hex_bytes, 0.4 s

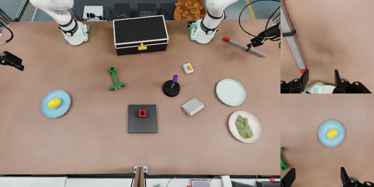R -516 473 271, -6 100 5, -100 -6 1, 89. L 746 786 635, -29 94 20, -65 -4 -76, 55. Camera 943, -1 94 33, 100 1 0

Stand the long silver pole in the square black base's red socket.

80080080080080080000084F61094E7D27BC72D603
